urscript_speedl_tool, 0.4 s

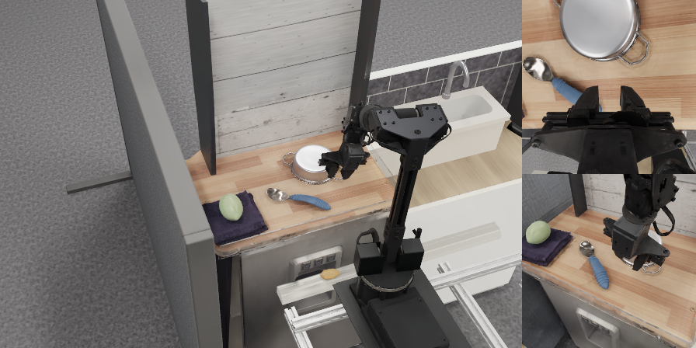R 152 914 923, -21 97 11, 96 18 23, 27. Camera 978, 0 71 71, 100 0 0

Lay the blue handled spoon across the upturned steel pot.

speedl(in_tool([-0.022, -0.092, 0.025, -0.18, -0.35, -1.39]), a=5)
rq_move(123)
